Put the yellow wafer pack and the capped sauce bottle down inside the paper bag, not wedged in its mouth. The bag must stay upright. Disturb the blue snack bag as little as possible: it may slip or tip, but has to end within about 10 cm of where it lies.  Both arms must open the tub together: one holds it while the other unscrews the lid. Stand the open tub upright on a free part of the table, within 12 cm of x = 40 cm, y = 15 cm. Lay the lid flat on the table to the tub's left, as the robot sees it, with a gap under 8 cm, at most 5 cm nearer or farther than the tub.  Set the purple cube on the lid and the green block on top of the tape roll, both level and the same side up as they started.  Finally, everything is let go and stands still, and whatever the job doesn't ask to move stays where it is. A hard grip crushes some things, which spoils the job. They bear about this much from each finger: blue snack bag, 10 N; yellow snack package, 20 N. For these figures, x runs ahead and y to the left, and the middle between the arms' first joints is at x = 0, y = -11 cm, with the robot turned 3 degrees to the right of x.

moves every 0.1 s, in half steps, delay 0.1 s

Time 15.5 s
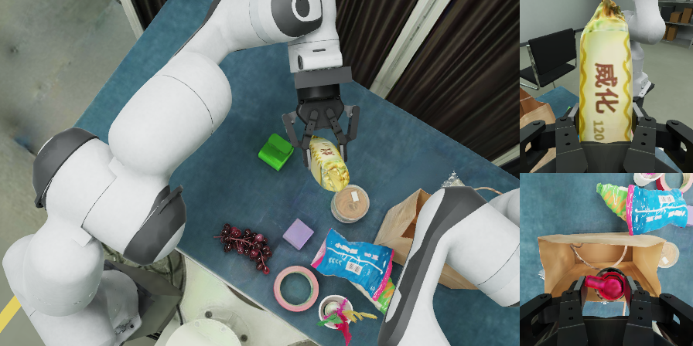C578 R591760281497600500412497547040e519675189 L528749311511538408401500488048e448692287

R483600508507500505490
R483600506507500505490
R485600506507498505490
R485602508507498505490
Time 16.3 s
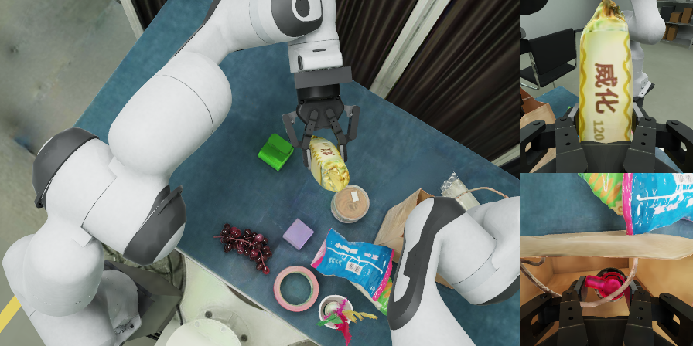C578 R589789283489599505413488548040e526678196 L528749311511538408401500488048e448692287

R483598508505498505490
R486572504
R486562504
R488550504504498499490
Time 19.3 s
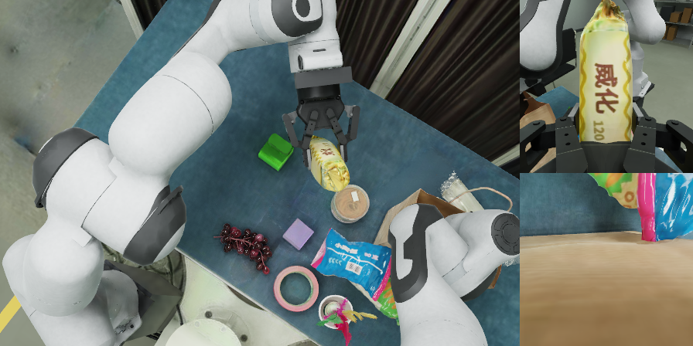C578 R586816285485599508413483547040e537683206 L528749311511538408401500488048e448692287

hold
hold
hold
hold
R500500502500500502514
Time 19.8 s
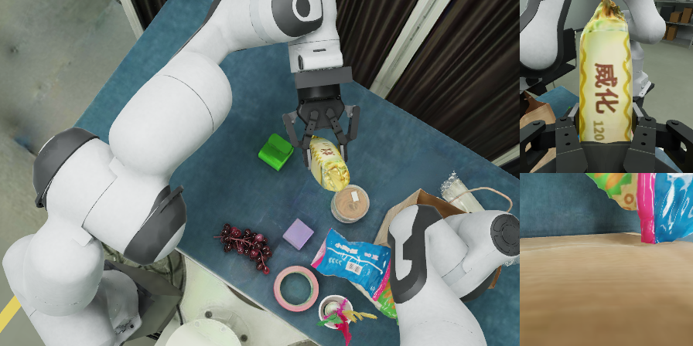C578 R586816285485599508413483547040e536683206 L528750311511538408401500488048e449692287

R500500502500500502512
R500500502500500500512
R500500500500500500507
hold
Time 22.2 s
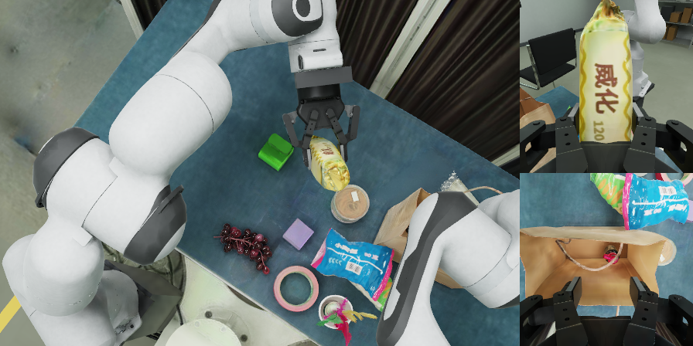C578 R590763284497600506410494543052e518675188 L528750311511538408401500488048e449692287

R479362509516478488527
R456368514521474491527
R422388517523472493526
R398404518523472493514
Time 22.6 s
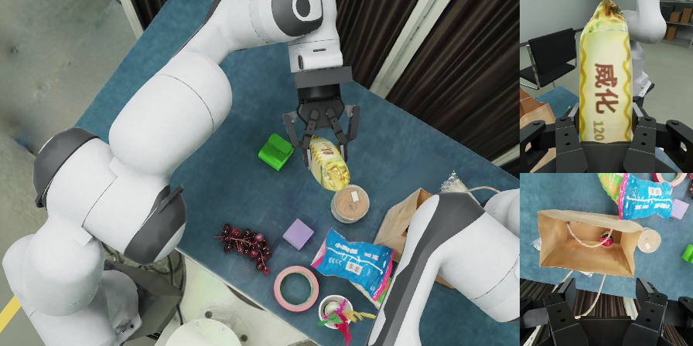C578 R586741286501599515405496532070e511675181 L528750311511538408401500488048e449692287

R395432514519476493500
R398458508517480494500
R406474505514482496500
R438492502510488497500
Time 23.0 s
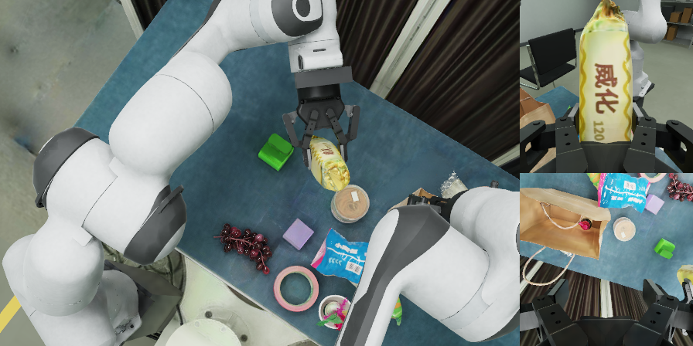C578 R569728289500597526402495518078e504675172 L528750311511538408401500488048e449692287

R440492506511490494500
R437488511513490494500
R425484512515488494500
R441488508511490492500
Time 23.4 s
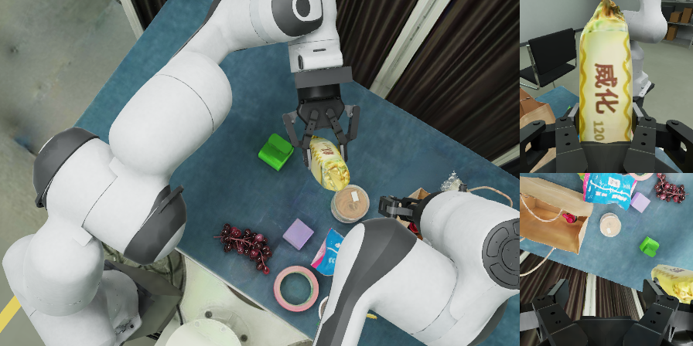C578 R558725290498595531401494511078e500677166 L528749311511538408401500488048e449692287

R436484507511490492500
R433482509513490492500
R423480513515488494500
R443486510513492494500
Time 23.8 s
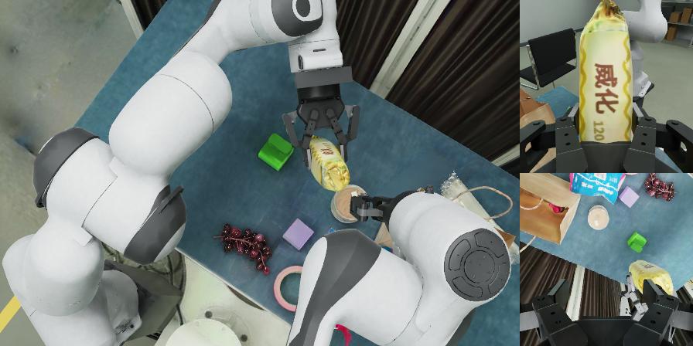C578 R547721291497593536400495503078e496678161 L528749311511538408401500488048e449692287

R443496514513490494500
R448502517513490494500
R448508521513488494500
R452510521513490494500
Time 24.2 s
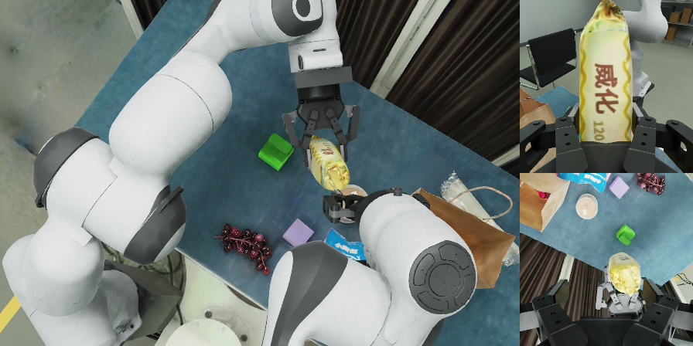C578 R537718293495591542400496496078e494680157 L528749311511538408401500488048e449692287

R462510517511492494500
R478516515509494495500
R490520514507496495500
R496522515507498495500
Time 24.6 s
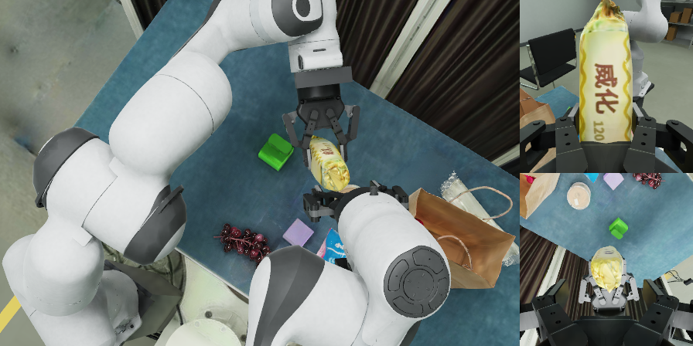C578 R531719295493589545400497491078e494681155 L528749311511538408401500488048e449692287

R498524514507498495500
R498522514507498495500
R496522515505498495500
R498520514505498495500
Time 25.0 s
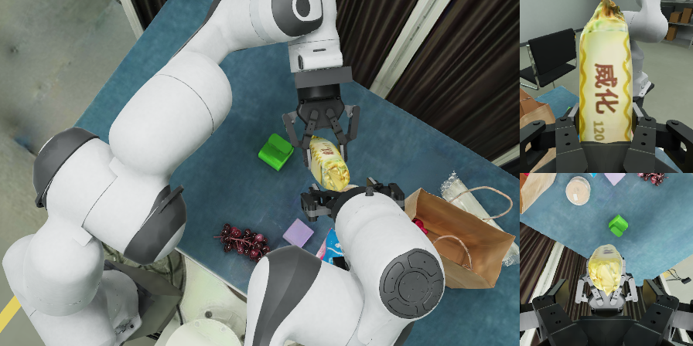C578 R530722296493588548401498488078e494681154 L528749311511538408401500488048e449692287

R498516512
R499510510
R501508508
R501506508
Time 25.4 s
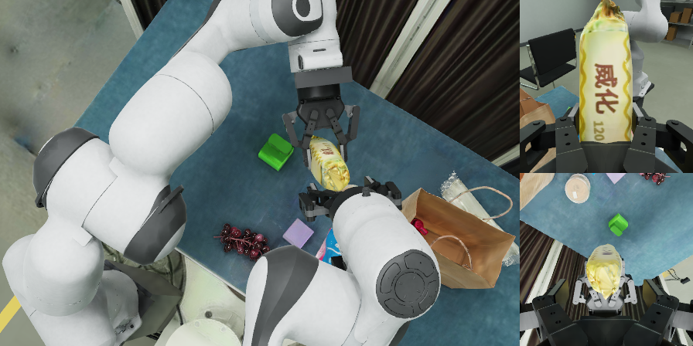C578 R530723297493587549401499487078e494681154 L528749311511538408401500488048e449692287

R503506508
R503506508
R501506506
R501504504
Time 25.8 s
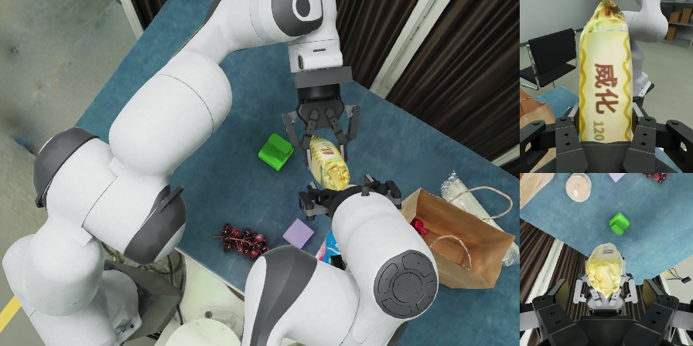C578 R530723298493587549401500487078e494681154 L528749311511538408401500488048e449692287

hold
R504500499
R506498499
R506498499
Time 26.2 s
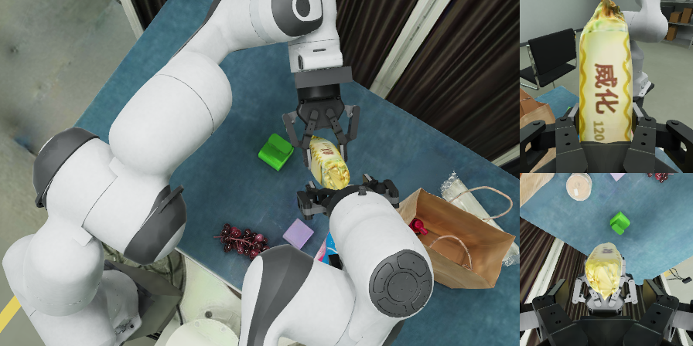C578 R529724298494587550401500487078e494681154 L528749311511538408401500488048e449692287

R504498499
hold
hold
hold
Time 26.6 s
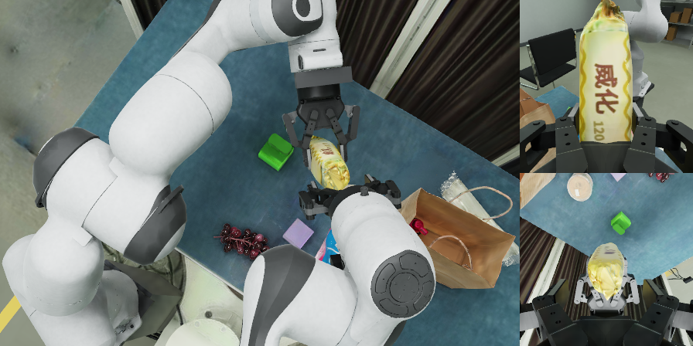C578 R530724298494587550401500488078e494681154 L528749311511538408401500488048e449692287

hold
R499514508
R498528516
R500544526
R501558534
R501566540
R500568544
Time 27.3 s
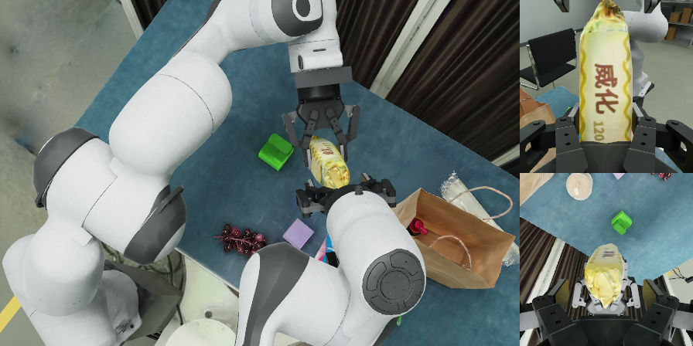C578 R529728300495586551401501489078e494680155 L528749311511538408401500488048e449692287

R500564544
R500560544
R501542534
R500528526
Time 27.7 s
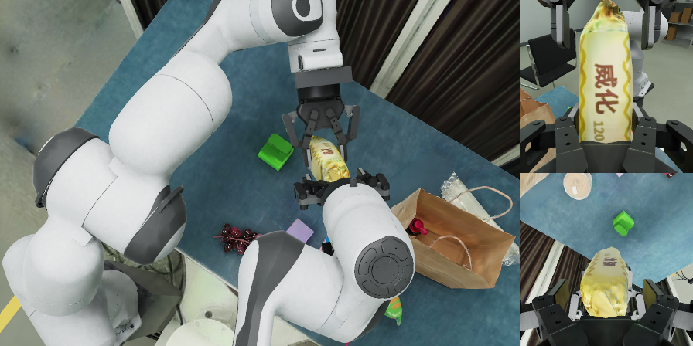C578 R529736304495586550401501489078e495679159 L528749311511538408401500488048e449692287

R498516518
R498508516
R498508514500498502468
R498508514500498502468
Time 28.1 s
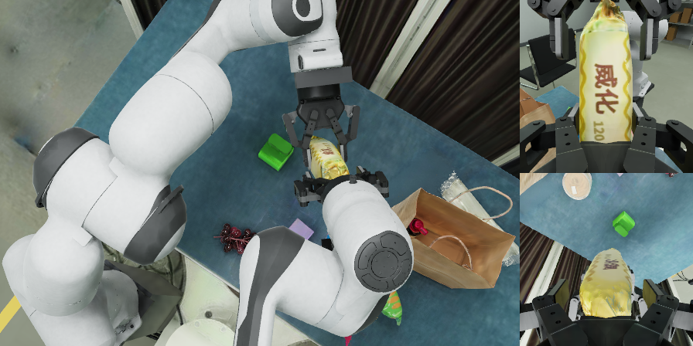C578 R529738305495586550401501489078e496678161 L528749311511538408401500488048e449692287

R498508514498498502469
R498508512498498500483
R499506510
R501504510 L499496496
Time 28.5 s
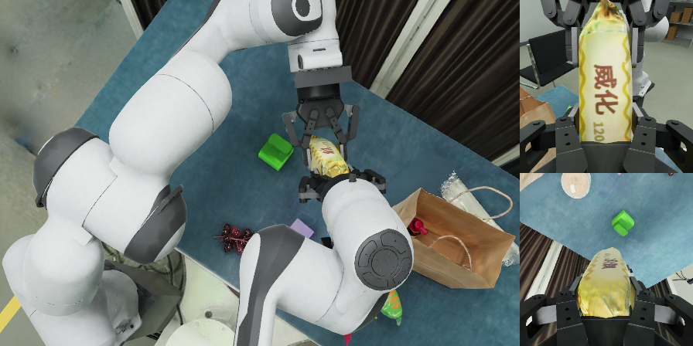C578 R529739306495586550401500489047e496678161 L528750311511538408401500488048e449692287

R501504508 L501496496
R503502506 L501496494
R503502504 L501496494
L501496494
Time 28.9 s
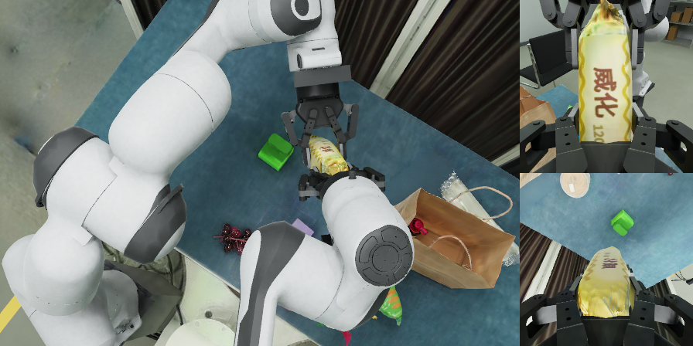C578 R529739307494587550401500488047e497678162 L528750312512538408401500487048e448692287

L501496494
L501496494
L501496494500502500530
L501496494500502500530
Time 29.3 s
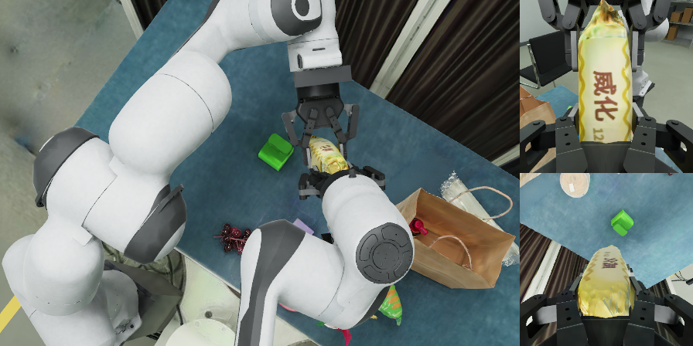C578 R529739307494587549401500488047e497678163 L528750311511538408401500488049e449692287

L500498498500500500529
R499496496 L503504506502498500515
R497488494 L500508512
R497486492 L500508512
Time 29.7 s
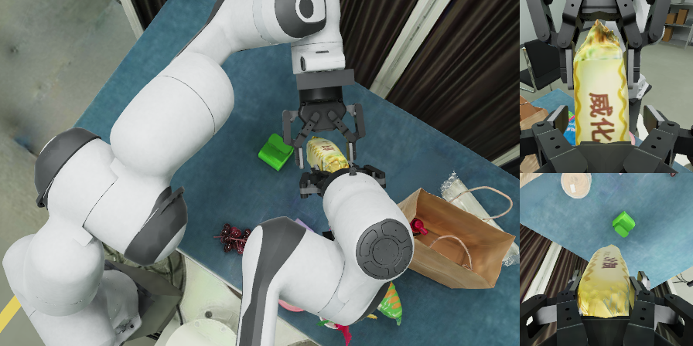C578 R529741308494587549401500488047e498677164 L528748309509537407400500490078e449692287

R497486492 L500508512
R499490490 L501508510
R498494488 L501508508
R498496488 L502506502
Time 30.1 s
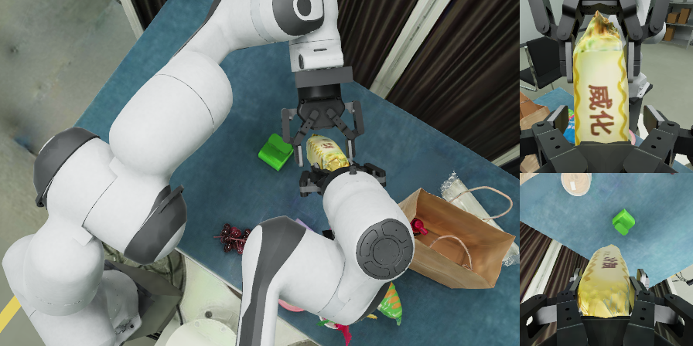C578 R529740308494587550401500488047e498677164 L528749311510537408401500489078e449692287

R496498488 L502506500
R496500488 L502504498
R499502490 L499494520
R499504492 L496486543
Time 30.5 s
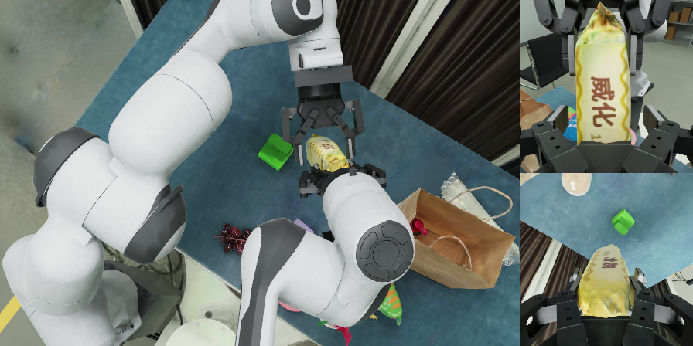C578 R529739308494587550401501488046e498678163 L528749311511538408401500488078e448692287

R504494487 L490480572500498502477
R508482483 L486478593503498504477
R509468479 L486478603503498506479
R536468471494508501500 L484510587509492509495
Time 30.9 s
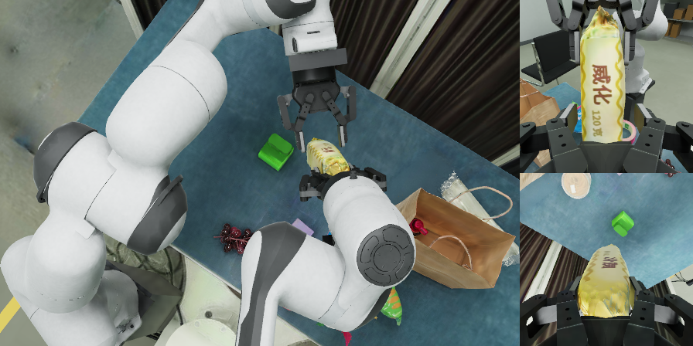C578 R529738306494587549401500488046e497678162 L526746320514540409401501485058e448694290

R560470468488516504500 L485540567514488514500
R575474472484520504500 L484558545518486516500
R590482478482522504500 L486568528521484517500
R595488483480522503500 L482572519523482517500
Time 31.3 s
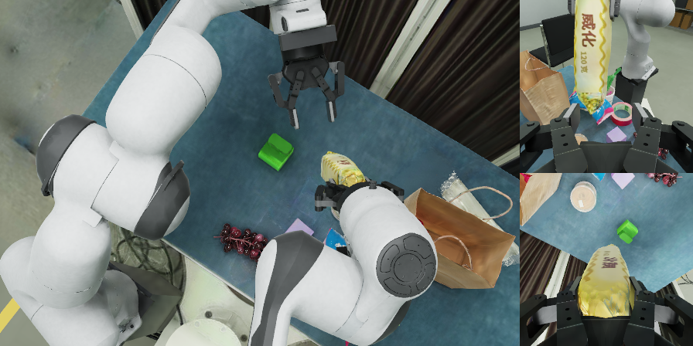C578 R536734299497589545400498495046e496679160 L523752331518547414402497478055e448696294

R595492487478522503500 L479570509523480517500
R598496495478522505500 L474566504525478517500
R601498500479522507500 L470560500525478517500
R602502504479522507500 L467556496522478515500
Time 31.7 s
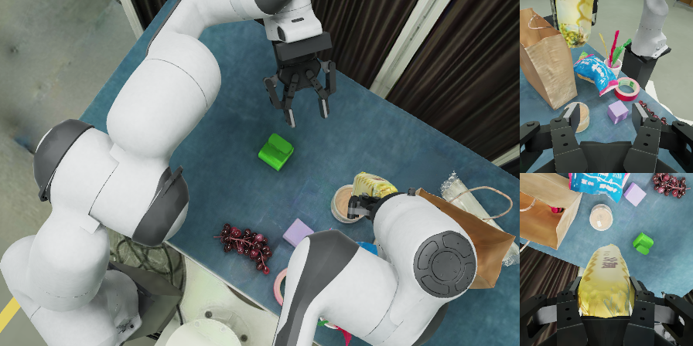C578 R548733293501593537400498507046e495679161 L522764336521558421405493470055e448695292

R604504506477522507500 L467556496522478515500
R604502506477522507500 L467560498524476515500
R602502506477522509500 L467560498524476515500
R604500506479522509500 L467562498524476515500
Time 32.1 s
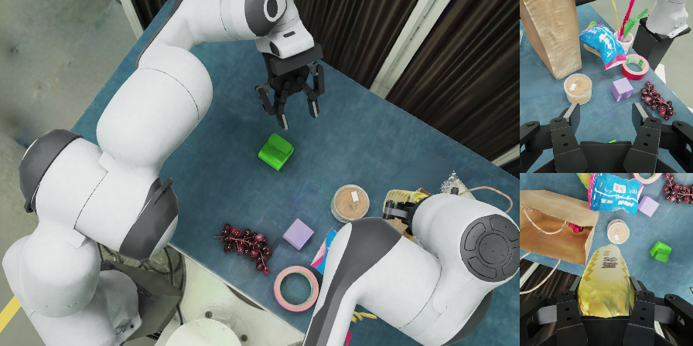C578 R563733287503597525402498521046e499677169 L519776340525571434411490456055e445690287

R605500504479522509500 L467562496523478517500
R605502504479522507500 L467560498522478515500
R605502504477522507500 L468562500523478517500
R607502503477522509500 L468564502525476517500
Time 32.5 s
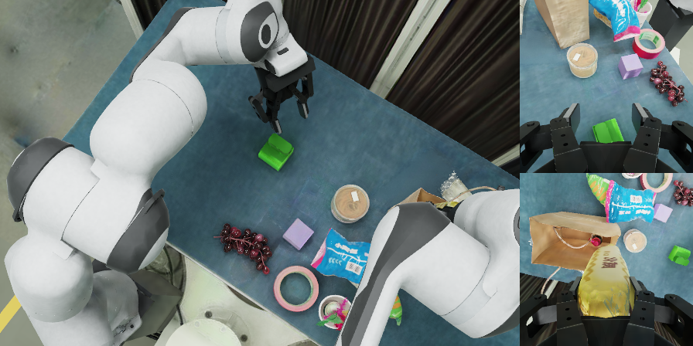C578 R577732283504599514406499533046e505675176 L515787342526580446417490445055e443687283

R602504506479520509500 L470560502524478515500
R592504510483518508500 L472564500524476515500
R583506513485514508500 L472570500527474517500
R563506518489510506500 L475556497522478515500
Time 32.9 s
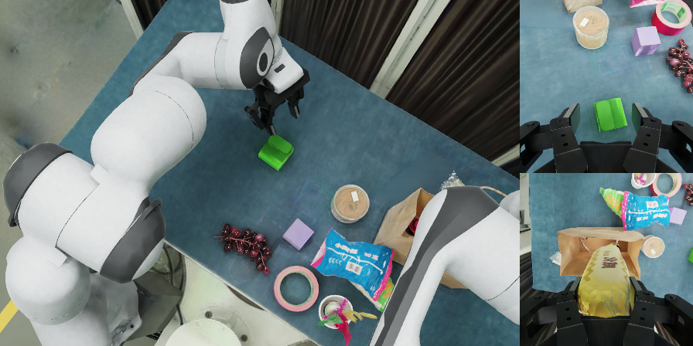C578 R589732279502600504410501544046e512675183 L512799346525589461425492435055e442686280

R543506522493506505500 L479554493522478515500
R528506524 L485546492520480513500
R517506524 L487542492518482512500
R515506520 L489536491516484510500
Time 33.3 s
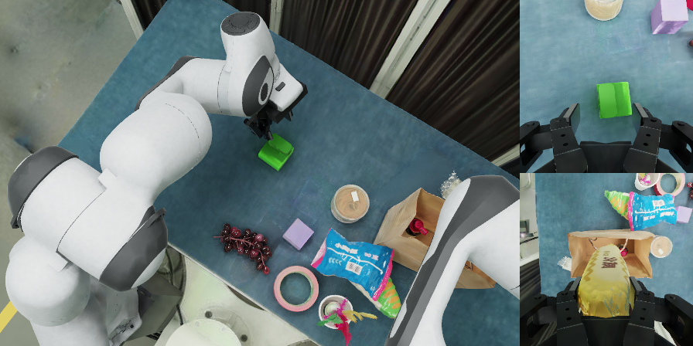C578 R594732279502600500412501548046e517675187 L510809347522594473432495427055e443685278

R515506520 L491522491511488507500
R513508520 L493518493509490507500
R510508517 L495516495507492507500
R508504511 L497516494507492507500
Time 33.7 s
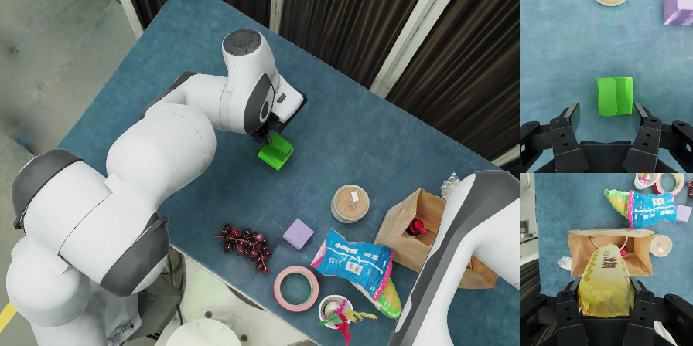C578 R595732280501600500412501548046e518675188 L509814346520596480437498423055e444685277

R503500504 L499518494507492507500
R498496498 L499520494507492507500
R495494495 L501522494507492507500
R495496495 L499522496507494507500
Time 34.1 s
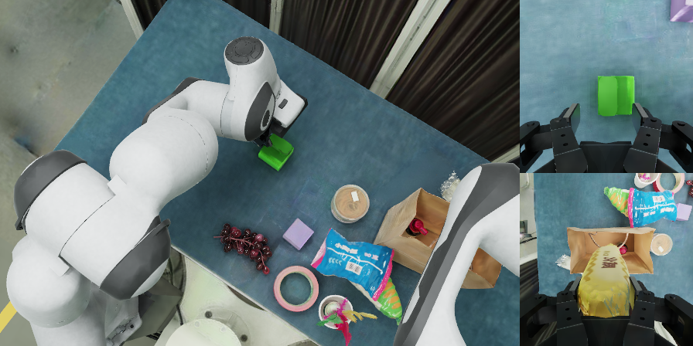C578 R597733282500600499412500548046e521676190 L509817346519597485440499420055e445685276

R495498495 L500520498505496505500
R495498495 L500516500503496506500
R495498495 L500512500503496506500
R495498495 L500510502
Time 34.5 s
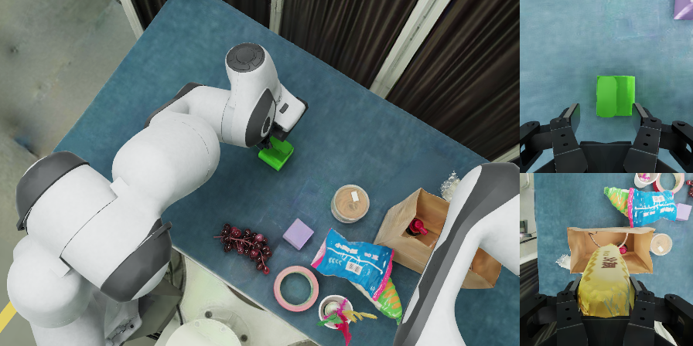C578 R597732282500600499412500548046e520676190 L509818345518597487441500419055e445685276

R495498495 L500510500
R495500495 L500510500
R495502495 L500510500
R495504495 L502508500
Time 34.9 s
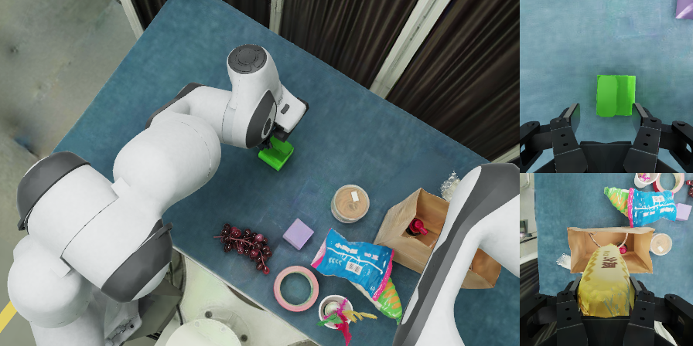C578 R596732282500600499412500548046e520676190 L509818345517598488442500419055e446686276

R497504496 L500504502
R498504498
hold
L503498504
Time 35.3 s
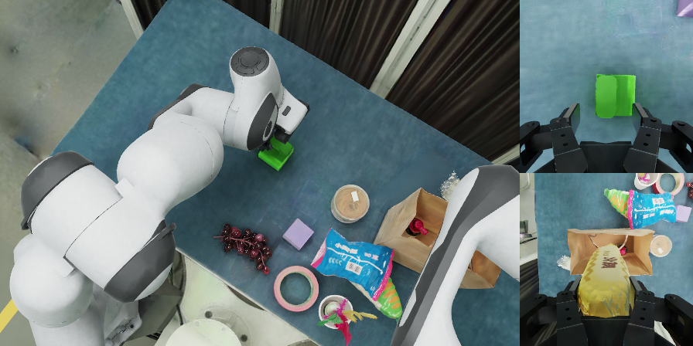C578 R596732281500600499412501547046e520676190 L509820345516598488442500418055e446686276

L502498502
R503500504 L502498502
R503500504 L502498502
hold
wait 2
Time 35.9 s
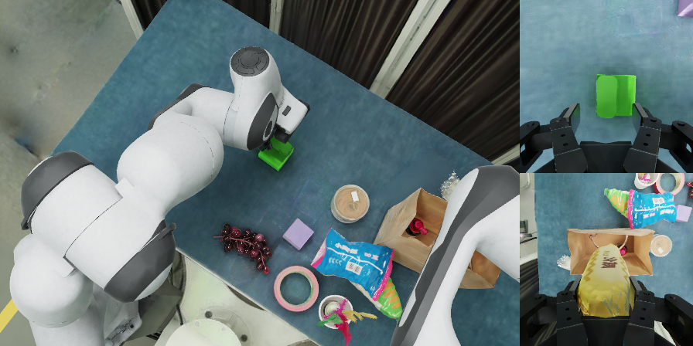C578 R596732281500600499412501547046e520676190 L509819345516598488442500419055e447686276

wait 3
R502522500 L501514496498504500500
R504544501 L505530491
R506572499 L507540491498506498500
R506590499 L511546490
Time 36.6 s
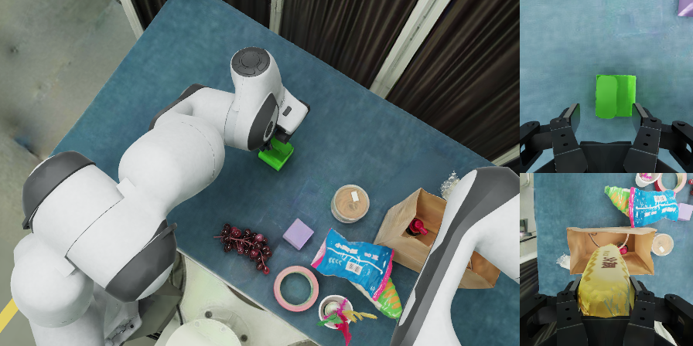C578 R596735282501600500412501547046e520676190 L509821345515598488442499419055e447687276

R504598497 L513546494
R502600498 L514542498
R502600500 L514540500499502494500
R502600500 L514536500499502494500
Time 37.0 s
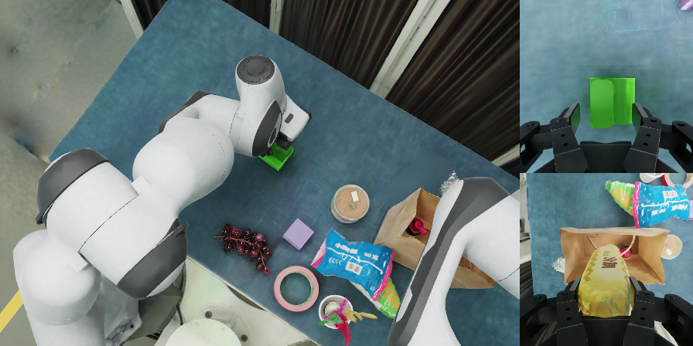C578 R597750281501600500412501547046e520676190 L509827343514598488441498420055e451689277

R504570501 L514526502499502494500
R505572503 L512516502499502492500
R507576507 L510508503499502492500
R509590509 L510502503501500492500
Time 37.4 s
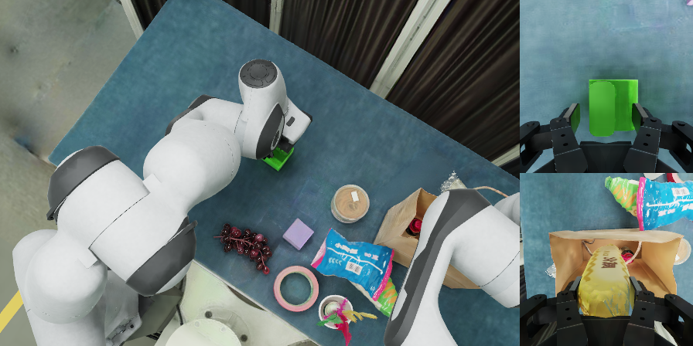C578 R596761280501600500412501548046e520676190 L510830343513598487440498420055e453691278

R509572509 L508502503501500492500
R509580509498500500500 L510502501499500492500
R511582509 L506502499499502494500
R511594509
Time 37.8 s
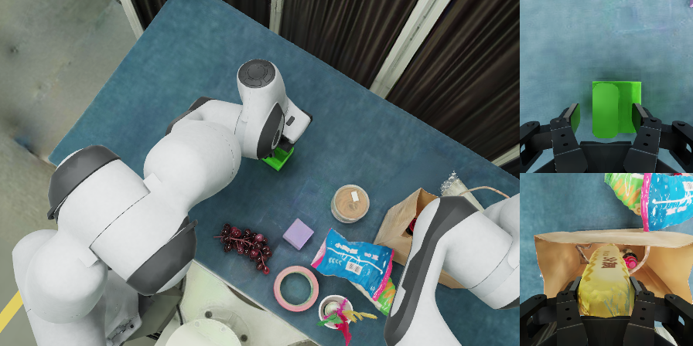C578 R596772280501600500412500548046e522676191 L511830343515598488440499420055e453691279

R509574509
R511578507
R513582508
R513584508
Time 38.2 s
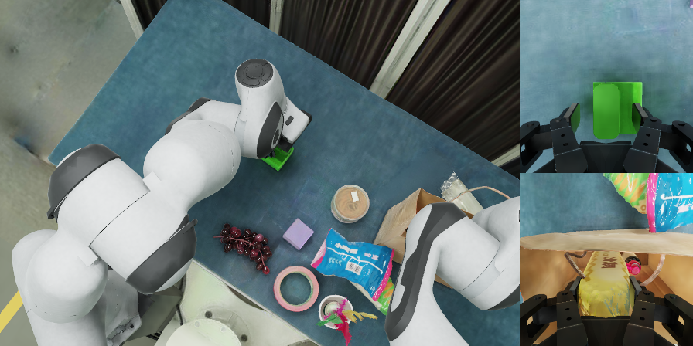C578 R596784280500600501412500548046e524677194 L511830343516598487440500420055e453691279

R513572506
R513566506
R513558508
R513550508
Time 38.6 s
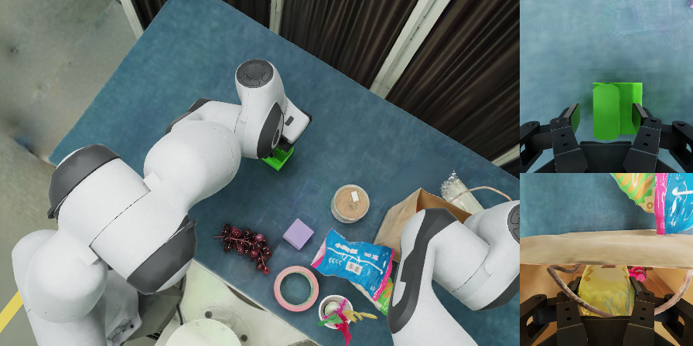C578 R596793280500600501412500547046e528678197 L511831343516598487440500420055e453691279

R511546509
R511540509
R511536509
R511534509
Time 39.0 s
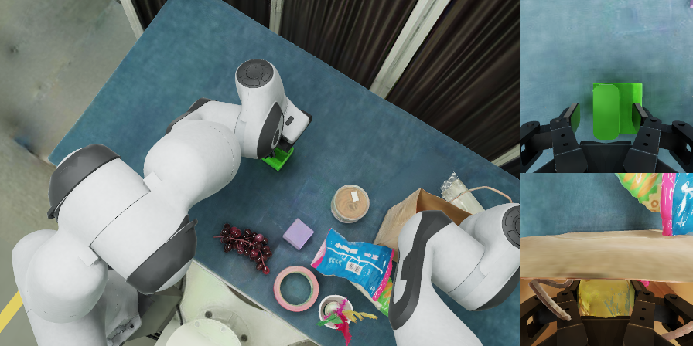C578 R596799280500600501412500547046e530679199 L511831343516598487440500420055e453691279

R511534509
R511534507495500497500
R509532507495500497500
R509526509
